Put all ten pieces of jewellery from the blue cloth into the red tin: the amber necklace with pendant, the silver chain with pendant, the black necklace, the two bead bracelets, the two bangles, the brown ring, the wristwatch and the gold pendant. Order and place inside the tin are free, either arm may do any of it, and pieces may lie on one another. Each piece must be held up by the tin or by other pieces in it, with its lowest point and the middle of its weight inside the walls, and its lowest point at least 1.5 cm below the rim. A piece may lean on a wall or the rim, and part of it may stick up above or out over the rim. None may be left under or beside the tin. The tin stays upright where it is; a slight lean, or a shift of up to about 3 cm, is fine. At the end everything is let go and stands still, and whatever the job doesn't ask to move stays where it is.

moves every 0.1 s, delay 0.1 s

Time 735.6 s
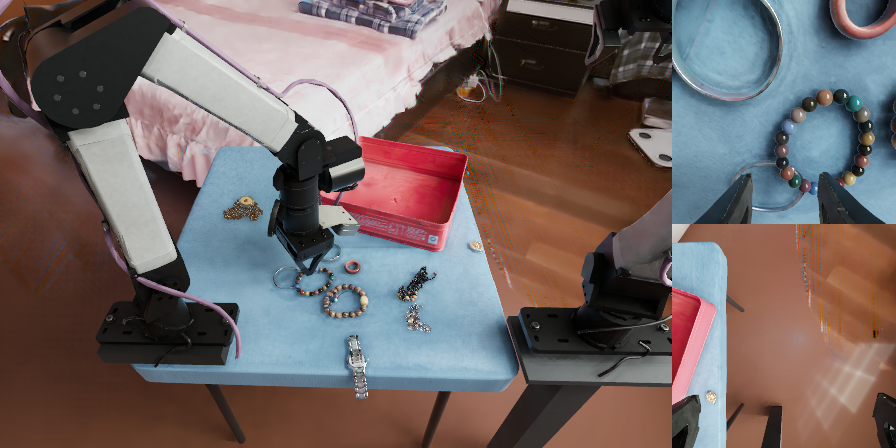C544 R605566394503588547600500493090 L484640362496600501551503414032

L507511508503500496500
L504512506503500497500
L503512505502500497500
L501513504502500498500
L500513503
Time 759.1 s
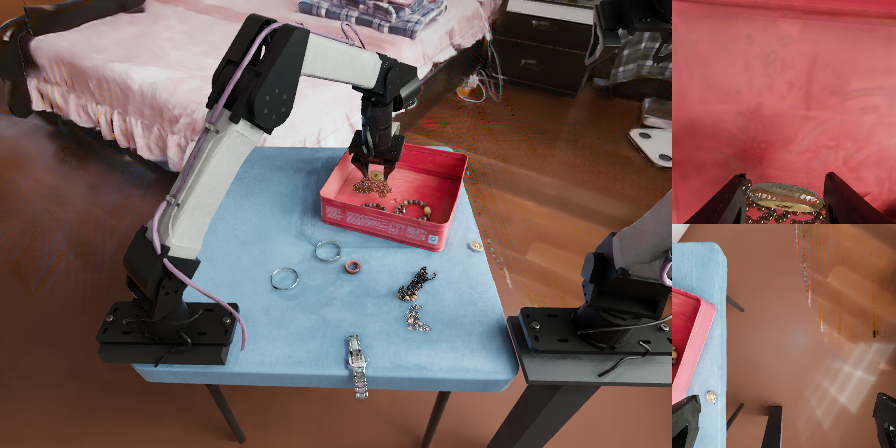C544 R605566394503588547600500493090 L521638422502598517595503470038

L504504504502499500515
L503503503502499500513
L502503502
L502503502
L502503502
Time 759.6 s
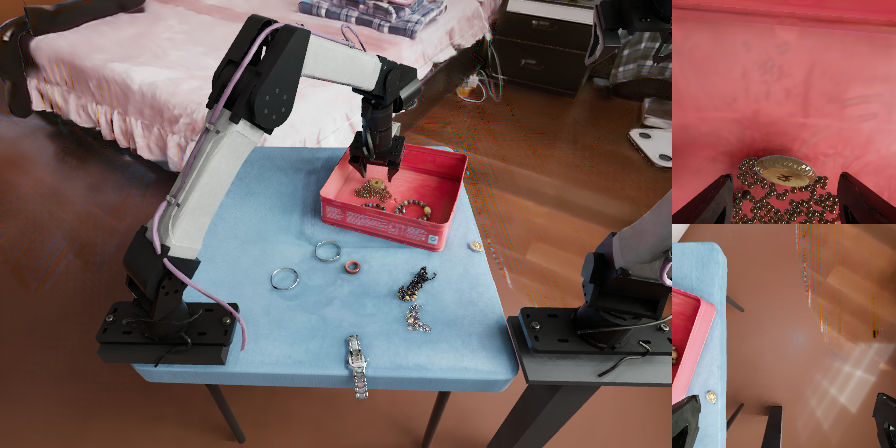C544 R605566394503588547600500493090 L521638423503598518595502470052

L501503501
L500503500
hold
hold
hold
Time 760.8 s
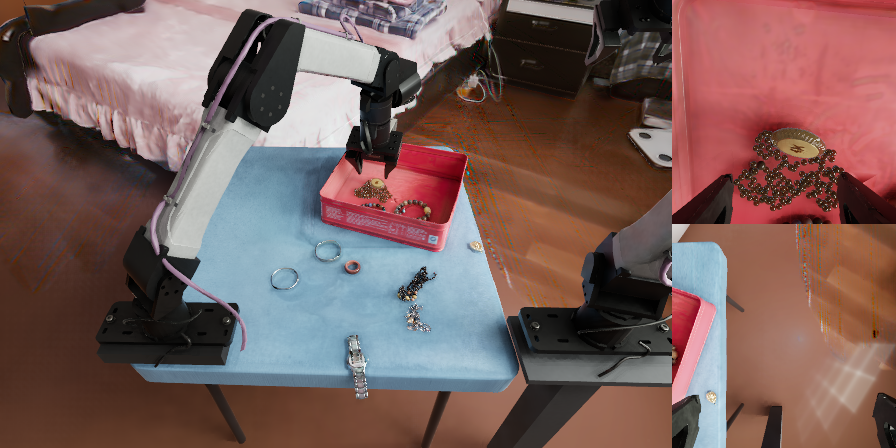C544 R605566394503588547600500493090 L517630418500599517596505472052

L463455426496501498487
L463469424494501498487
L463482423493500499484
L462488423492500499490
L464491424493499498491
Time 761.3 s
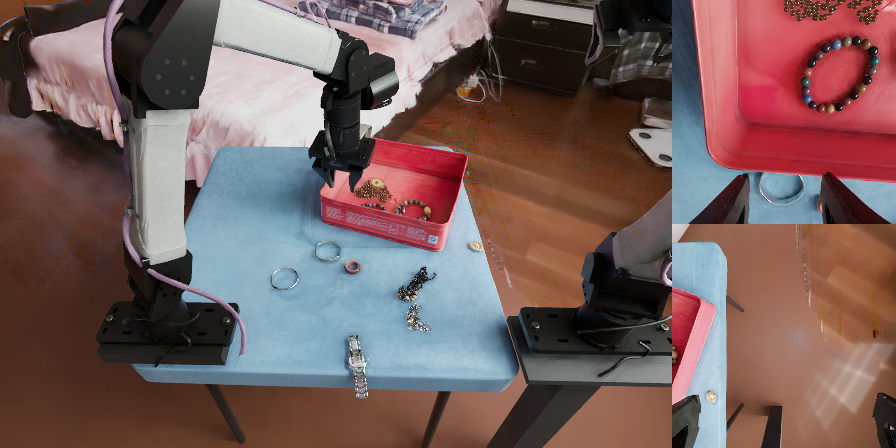C544 R605566394503588547600500493090 L498621387496599509595507469031

L465493425493499497495
L469501433494498496500
L473508441495498496500
L481515458497498496500
L489519471498498497500
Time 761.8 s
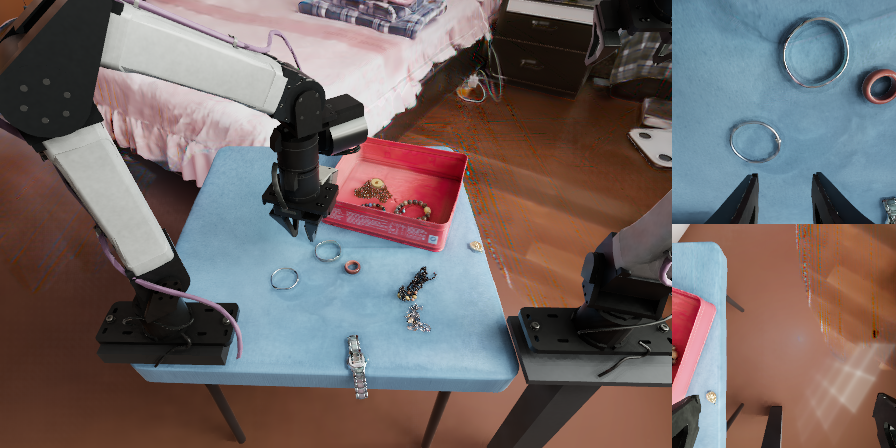C544 R605566394503588547600500493090 L482625361493600502594507468026

L499511486499498496500
L505502495500498495500
L508495499500498494500
L506494498500499495500
L504494497499500496500
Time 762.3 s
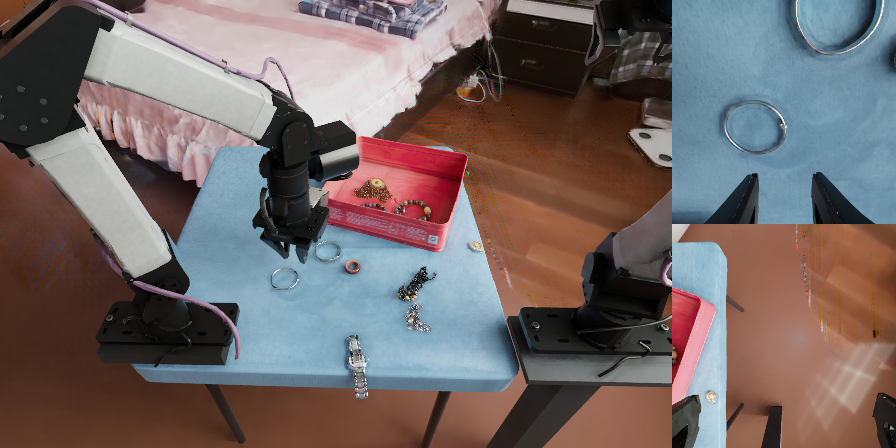C544 R605566394503588547600500493090 L481629358494600502595506470026

L503494497499500497500
L502495497
L501496498
L500498498
L499499498
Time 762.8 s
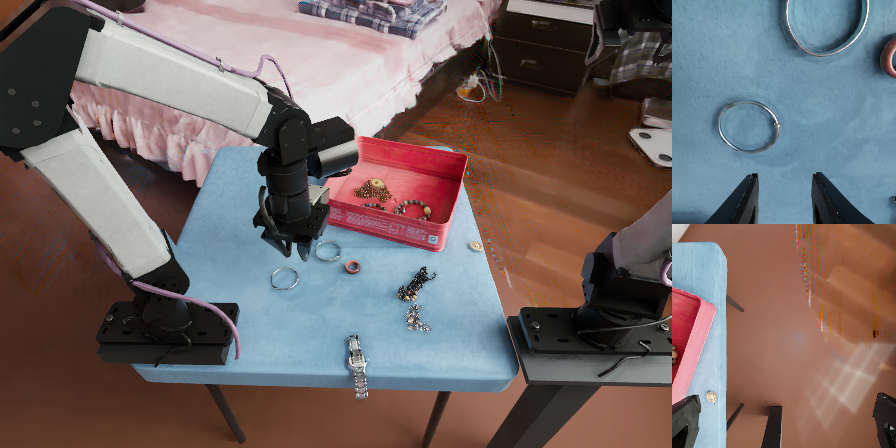C544 R605566394503588547600500493090 L482628358497600502595503470026

hold
hold
hold
hold
hold
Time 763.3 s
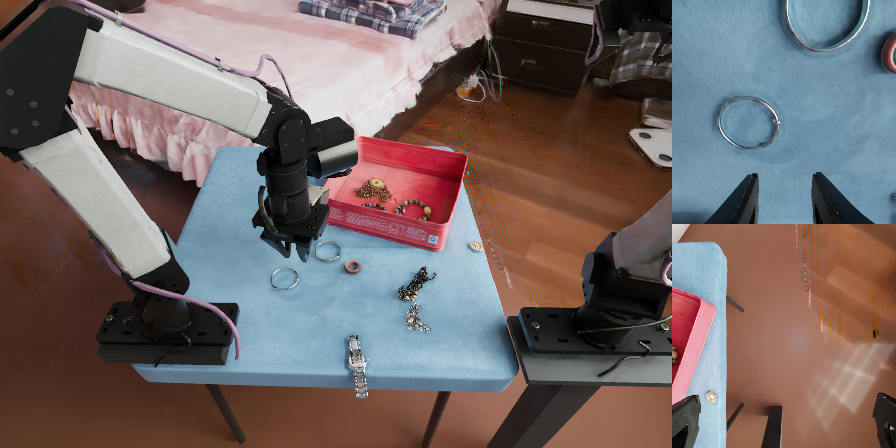C544 R605566394503588547600500493090 L482628357496600502595504470026

L501510503501500498500
L502521504501500497500
L500531504
L500536504501500498500
L501532505
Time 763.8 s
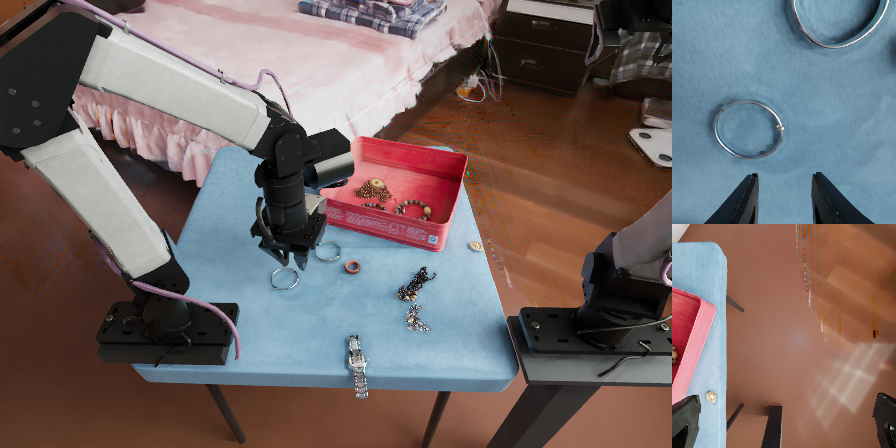C544 R605566394503588547600500493090 L480635356497600501595504470026

L502527505501500499500
L504520506
L503518505
L500516503
L498515502
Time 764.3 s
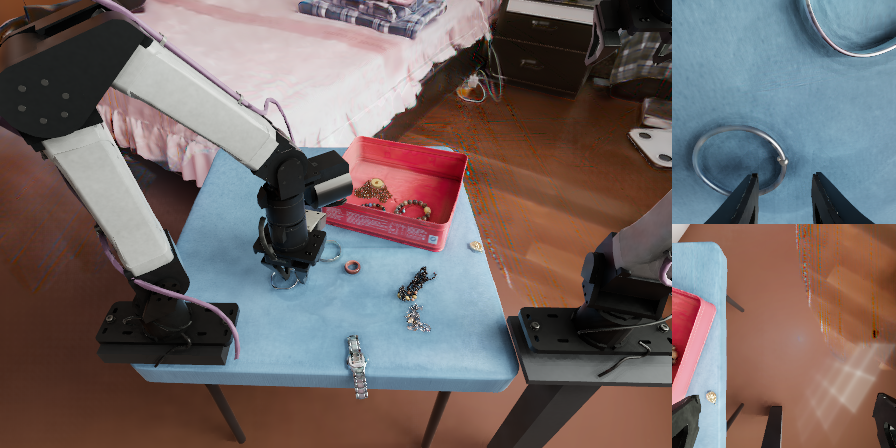C544 R605566394503588547600500493090 L480642357497600502595503470026

L497514501499500501500
L496514501
L497509501
L497505502
L498505501500500501485
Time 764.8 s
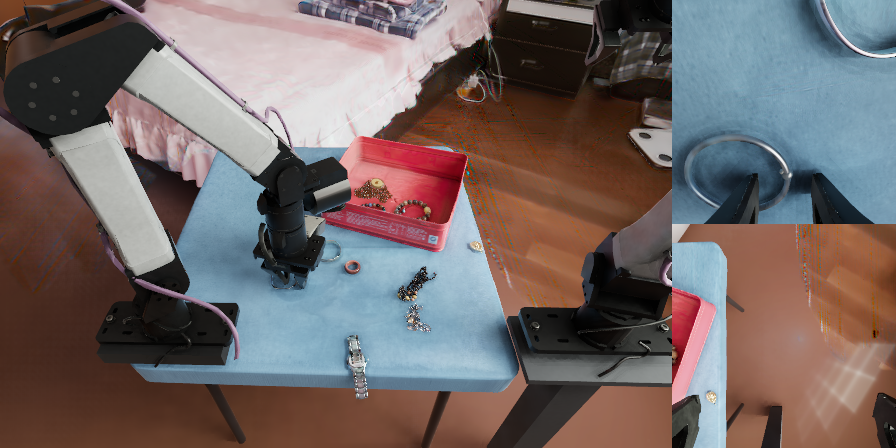C544 R605566394503588547600500493090 L479644356497600501595503470026

L498504502500500501485
L498505502500500501481
L498505502500500501488
L497505501
L496505500499500502500
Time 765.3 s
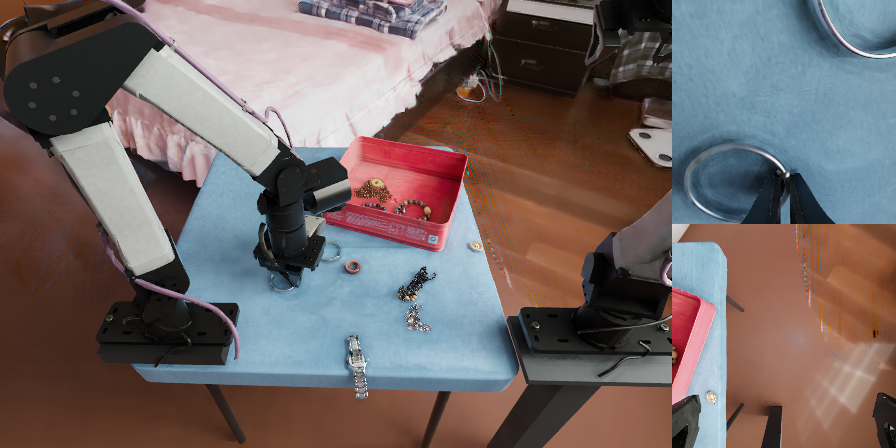C544 R605566394503588547600500493090 L480644356497600501595503470005

L495498500498500503500
L494491499498500504496
L494478499498500504496
L496466499499501503496
L499460501
L499461502500501500496
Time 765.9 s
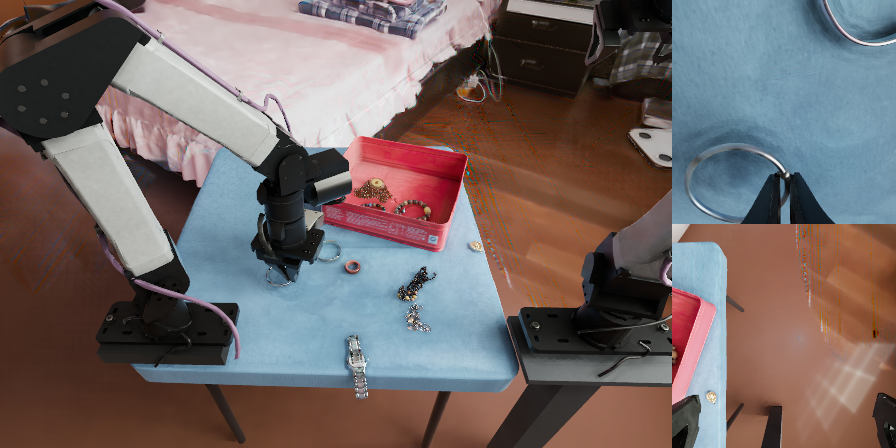C544 R605566394503588547600500493090 L480637357496600500596504471004

L499470500500501500496
L500477500501501500496
L499485500
L500490500
L500493501
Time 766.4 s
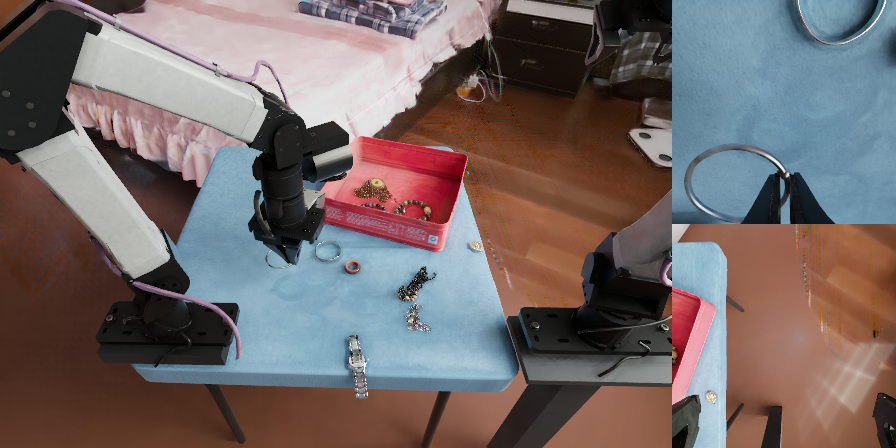C544 R605566394503588547600500493090 L480630357496600500595504470004

L501493502
L502493502
L503493502
L503494503
L501497502
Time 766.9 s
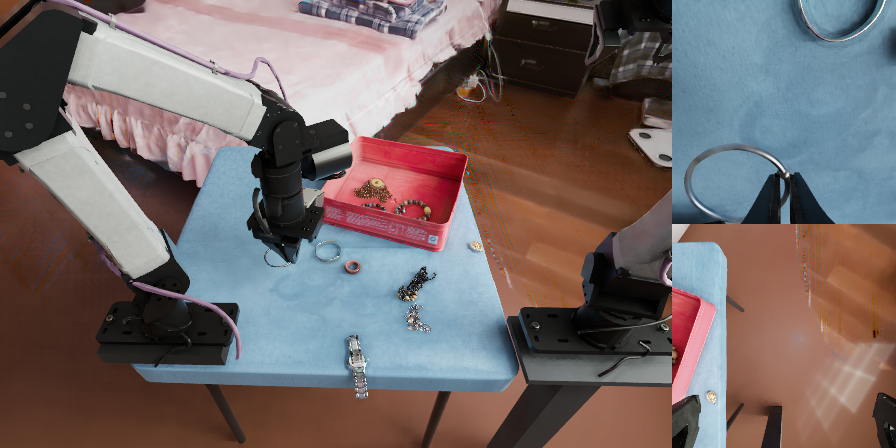C544 R605566394503588547600500493090 L480628357497600501595503470004

hold
hold
hold
hold
L497487500499501501496
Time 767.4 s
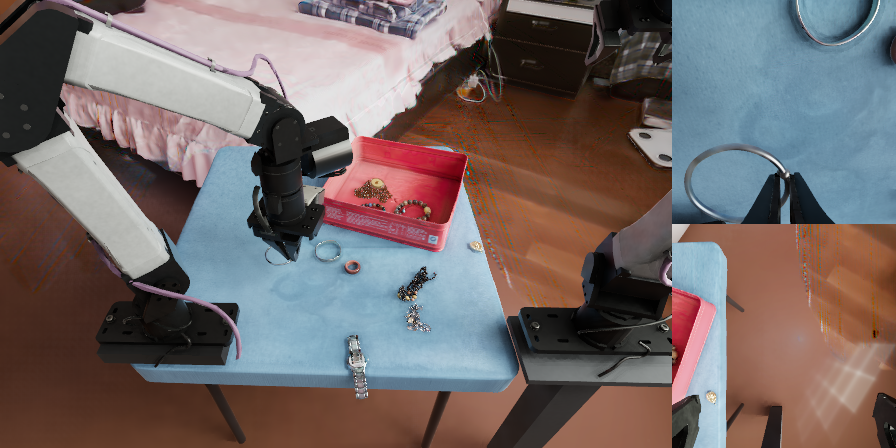C544 R605566394503588547600500493090 L480628357497600501595504471004

L495474499498501503496
L509460516498503502496
L522455533498504501496
L532466551498505502496
L536481557497508504496
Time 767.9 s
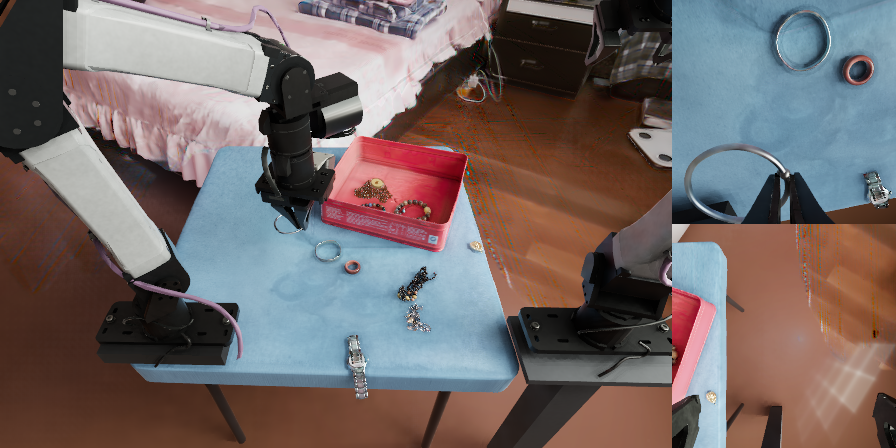C544 R605566394503588547600500493090 L489612368500600503595501469004

L537495559496510505496
L539500561496511504496
L538506559498511502496
L537511555499511500496
L528536541500510500496
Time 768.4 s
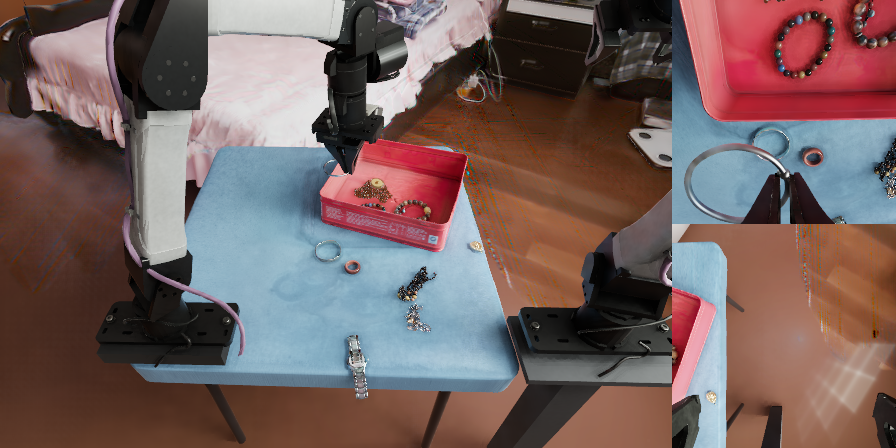C544 R605566394503588547600500493090 L508609394500600504591502459004

L522558532500509500496
L510571517499507501496
L506574511499505501496
L502562506
L502549506500501499496
